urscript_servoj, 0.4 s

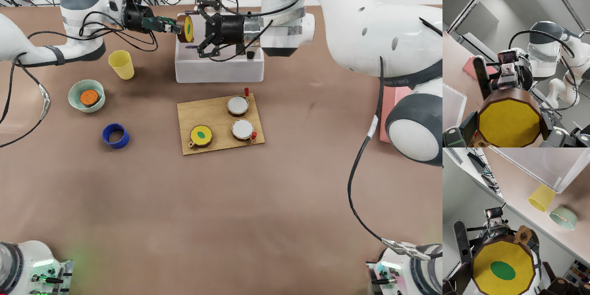R joints 36 46 -2 -80 113 131 10, 632 93 246, 17 97 -17, -78 3 -63, 84. L joints 16 73 -54 -68 -40 108 74, 638 97 243, -30 -95 0, -71 23 66, 75. Camera 19 -15 867, 37 1 -93, 0 -100 0
servoj([0.6294, 0.7942, -0.0317, -1.4042, 1.9663, 2.2885, 0.1819]) # right
rq_move(1) # right
servoj([0.2848, 1.2693, -0.9497, -1.1799, -0.7019, 1.8848, 1.2864]) # left
rq_move(28) # left

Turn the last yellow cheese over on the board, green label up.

servoj([0.6146, 0.8036, -0.0177, -1.3960, 1.9754, 2.2826, 0.1733]) # right
rq_move(0) # right
servoj([0.2855, 1.2626, -0.9473, -1.1851, -0.7003, 1.8881, 1.2852]) # left
rq_move(31) # left
